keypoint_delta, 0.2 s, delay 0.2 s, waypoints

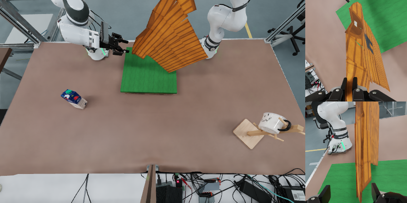R -177 602 605, 86 47 18, 11 16 -98, 68. L 86 240 566, -8 96 -26, 51 26 82, 12. Camera 932, -2 94 34, 100 2 0

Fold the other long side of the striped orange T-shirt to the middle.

R531521484498499500501498518 L499501499496496492508503511
